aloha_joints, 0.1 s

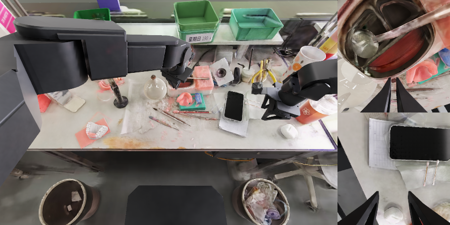R joints -66 61 94 -97 -59 32 53, 477 -294 96, 5 15 -99, 96 -27 0, 45. L joints 71 -7 -100 64 86 24 -70, 616 6 69, -1 1 -100, -57 -82 0, 7. Torso joints 36. Base. Camera 218 25 538, 51 2 -86, 1 -100 -2
[1.235, -0.130, -1.747, 1.111, 1.507, 0.411, -1.218, 0.07, -1.153, 1.072, 1.645, -1.688, -1.023, 0.561, 0.921, 0.45, 0.036, 0.000, 0.000, 0.000]

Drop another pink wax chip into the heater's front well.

[1.237, -0.096, -1.744, 1.037, 1.510, 0.377, -1.222, 0.02, -1.153, 1.072, 1.645, -1.688, -1.023, 0.561, 0.921, 0.45, 0.036, 0.000, 0.000, 0.000]
